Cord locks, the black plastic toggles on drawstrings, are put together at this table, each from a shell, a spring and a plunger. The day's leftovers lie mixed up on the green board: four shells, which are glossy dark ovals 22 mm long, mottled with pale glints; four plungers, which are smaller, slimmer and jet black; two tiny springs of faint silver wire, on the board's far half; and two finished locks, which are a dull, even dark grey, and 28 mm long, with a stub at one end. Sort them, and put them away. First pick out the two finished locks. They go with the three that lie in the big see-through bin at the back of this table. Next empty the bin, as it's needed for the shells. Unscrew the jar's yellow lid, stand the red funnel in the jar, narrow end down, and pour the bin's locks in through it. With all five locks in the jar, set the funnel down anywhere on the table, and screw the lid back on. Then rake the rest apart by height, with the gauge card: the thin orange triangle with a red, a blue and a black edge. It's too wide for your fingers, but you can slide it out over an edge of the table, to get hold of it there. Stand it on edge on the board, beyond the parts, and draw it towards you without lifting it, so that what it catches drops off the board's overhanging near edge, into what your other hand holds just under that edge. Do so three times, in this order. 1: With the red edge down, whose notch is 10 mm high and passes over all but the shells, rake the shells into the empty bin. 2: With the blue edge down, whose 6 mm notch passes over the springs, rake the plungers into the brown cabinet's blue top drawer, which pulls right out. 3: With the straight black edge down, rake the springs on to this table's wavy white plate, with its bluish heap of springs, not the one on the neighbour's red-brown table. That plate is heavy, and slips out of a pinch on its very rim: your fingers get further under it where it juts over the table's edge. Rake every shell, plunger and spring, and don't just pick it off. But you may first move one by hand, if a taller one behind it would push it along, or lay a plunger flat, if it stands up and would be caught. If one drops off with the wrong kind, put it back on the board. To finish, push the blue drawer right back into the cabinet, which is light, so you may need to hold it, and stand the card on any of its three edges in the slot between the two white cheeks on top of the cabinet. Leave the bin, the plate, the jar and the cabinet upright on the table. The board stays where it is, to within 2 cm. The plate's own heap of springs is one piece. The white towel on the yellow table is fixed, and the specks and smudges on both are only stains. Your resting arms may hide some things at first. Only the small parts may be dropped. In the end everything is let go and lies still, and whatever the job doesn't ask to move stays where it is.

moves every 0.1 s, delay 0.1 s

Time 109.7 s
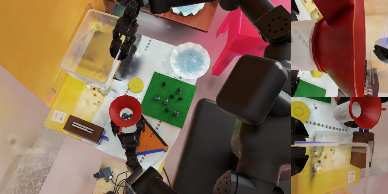C572 R470784385468576443407487535004e575720420 L479818340485522596599502515071e545759234

R501523500
R500522500
R502523498e498513491
R502519499e498512492
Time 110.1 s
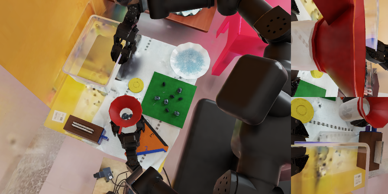C572 R470794385468576443407488536004e574724418 L479818340485522596599502515071e545759234

R500513498
R499509499
R499507499
R500507499
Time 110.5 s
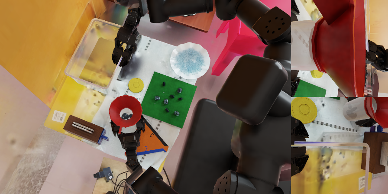C572 R470799385469576443407489536004e573727415 L479818340485522596599502515071e545759234

R501508499
R501508498
R500507498
R500505498
